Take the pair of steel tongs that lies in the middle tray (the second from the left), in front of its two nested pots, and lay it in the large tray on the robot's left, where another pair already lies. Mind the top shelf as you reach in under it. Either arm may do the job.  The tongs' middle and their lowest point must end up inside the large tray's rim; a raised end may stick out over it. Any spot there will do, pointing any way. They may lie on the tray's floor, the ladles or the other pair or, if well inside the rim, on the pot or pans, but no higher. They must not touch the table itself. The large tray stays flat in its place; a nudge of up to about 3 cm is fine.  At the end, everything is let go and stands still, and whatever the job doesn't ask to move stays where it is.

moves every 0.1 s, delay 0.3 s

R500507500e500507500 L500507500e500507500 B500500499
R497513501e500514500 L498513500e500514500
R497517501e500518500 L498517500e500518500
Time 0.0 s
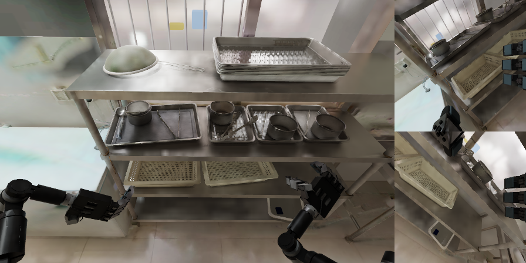C542 R619685373479574564403490480114e614647264 L394698359469532590595508530114e381646269 E500543

R498517501e501518500 L499518500e500518500
R498517501e501518500 L499518500e500518500
R499517501e500518500 L499518500e500518500
R498517501e500518500 L500518500e500518500
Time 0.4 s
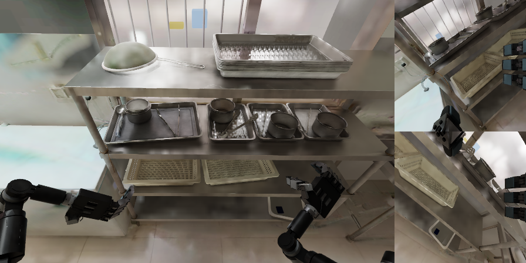C542 R619685373479574565402489481114e614647264 L394697359469532590595508530114e381646269 E500543

R498517501e500518500 L499517501e500518500
R498518501e501518500 L499518500e500518501
R498518501e501518501 L499518500e500518500
R498517501e501518500 L499518500e499518500
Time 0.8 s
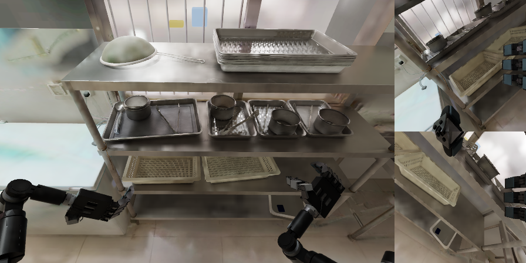C542 R619685373479573565402489481114e614647264 L394697359469532590595508530114e381646269 E500543

R499517501e500518500 L499517500e500518500
R499517500e500518500 L499517500e500518500
R498517500e500518500 L499518500e500518500
R498511501e500512500 L499512500e500512501
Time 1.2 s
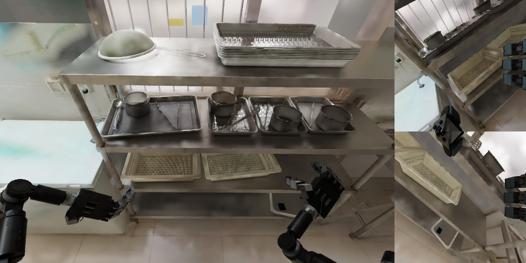C542 R619685372479574564403489480114e614646264 L394698359469532590595508530114e381646269 E500543

R498506501e500506500 L499506500e500506501
R498502501e501503500 L499502501e499503501
R498502501e502504499 L499502501e499504501
R498502501e502505499 L499502500e499505500
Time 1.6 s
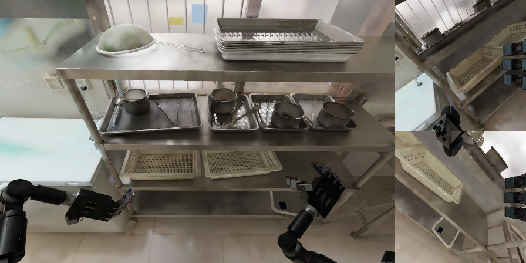C542 R619685372479574564402490481114e614647264 L394698359469532590595508530114e381646269 E500543

R499502501e502506498 L499503500e499506500
R498502501e501505499 L499503500e500505500
R498502500e501504500 L499503500e500504500
R498503501e501505499 L499503500e500505500
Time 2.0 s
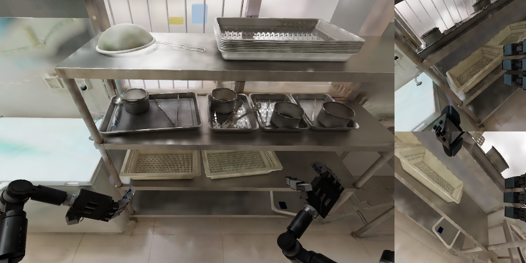C542 R619685373479573565403489481114e613646264 L394698359469532589595507530114e381646269 E500543

R499502501e501506499 L499502500e500506501
R498503501e501504499 L499503500e500504500
R498502501e500503500 L499502500e500503500
R498502500e501504499 L499502500e499504500
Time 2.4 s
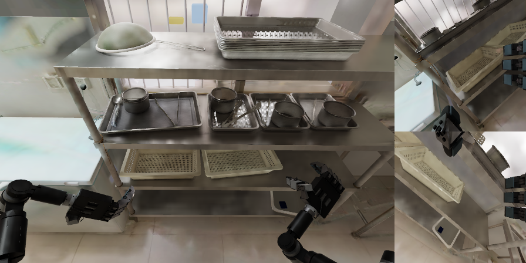C542 R619685373479573565402489481114e613646264 L394698359469532590595507530114e381646269 E500543

R498502501e502505499 L499503501e499505501
R498502501e502506499 L499503500e500506501
R498503500e501505499 L499503500e500505500
R499502500e501503500 L499502500e500503500
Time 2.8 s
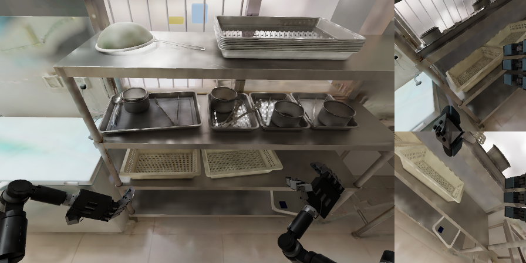C542 R619685372479574564402489480114e613646264 L394698359469532589595507530114e381646269 E500543

R498501501e501503500 Le500503500
R498500501e501503499 Le499503500
Re501503499 Le499503500
Re501503499 Le500503500
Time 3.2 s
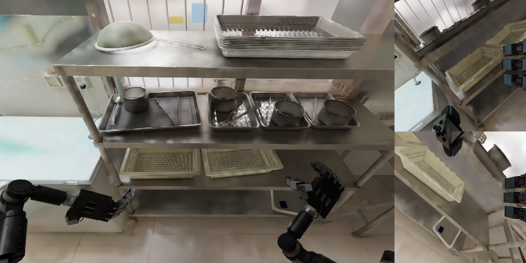C542 R619685372479574564403490480114e614647264 L394698359469532590595507530114e381646269 E500543

Re501503499 Le500503500
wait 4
L507499504502506503500
L514497508504511506500
L521495513507519511500
L527495516509525515500
L529494516510529517495
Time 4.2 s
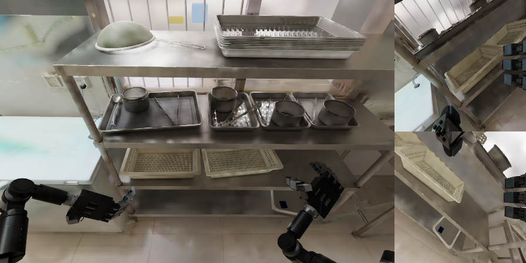C542 R619685372479574564403490480114e613647264 L396698360473530592596510525114e380646270 E500543

L529493516512532519495
L525492514512533520500
L521492512511532521500
L515492511511532521495
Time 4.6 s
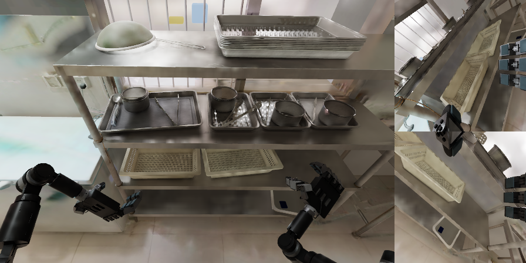C542 R619685372479574564403490480114e613647264 L408696366506514599595530490109e376643278 E500543

L511492510511532521495
L505493509510532522500
L501492509509531523500
L494491509509530524495
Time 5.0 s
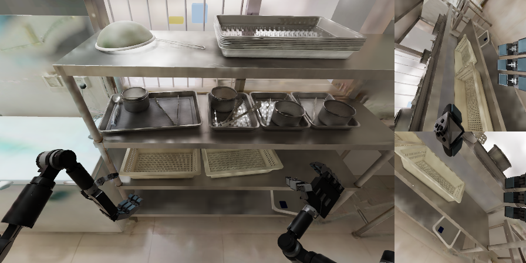C542 R619685372479574564403490480114e613647264 L416692370550506586567560456105e371637289 E500543

L490491509508529525495
L484490509507528525500
L480488510506527526500
L475485511506525527500
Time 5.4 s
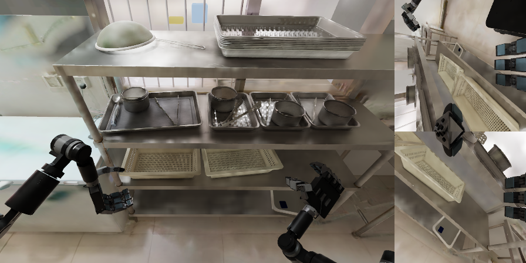C542 R619685372479574564403490480114e613647264 L416689373581519556519581445100e368630299 E500543

L473483511506524527500
L468480512505523528493
L465478513504522529493
L463473514503519530500
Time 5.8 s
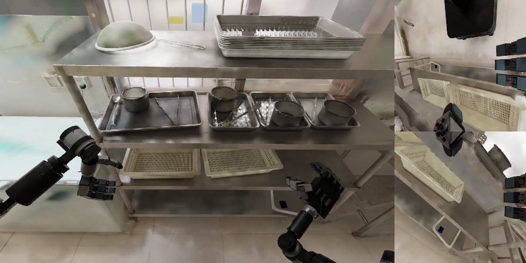C542 R619685372479574564403490480114e613647264 L408684377584548524465582455100e365623306 E500543

L462470513503518531500
L461465513503516531500
L459462512503515531500
L465464510503512527494
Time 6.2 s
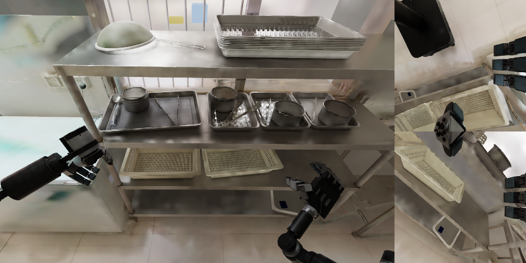C542 R619685372479574564403490480114e613647264 L393675381560580502422559477093e361616311 E500543

L470467508503509523494
L479476505502505516500
L486483504501503511500
L494492501500502505500
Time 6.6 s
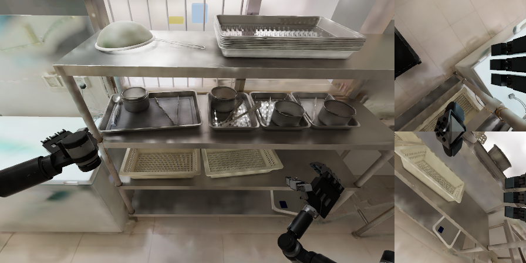C542 R619685372479574564403490480114e613647264 L378660386521598497402521497087e357609314 E500543

L498497501
hold
hold
hold
